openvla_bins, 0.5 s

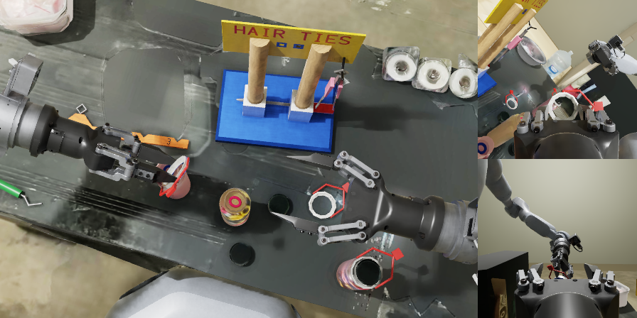R 57 34 726, -97 -25 5, 25 -94 22, 72. L -97 15 829, 92 30 24, 8 44 -89, 51. Camera 1134, 0 -22 -98

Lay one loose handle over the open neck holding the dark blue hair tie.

128 129 128 128 128 128 205 109 123 162 181 118 172 30
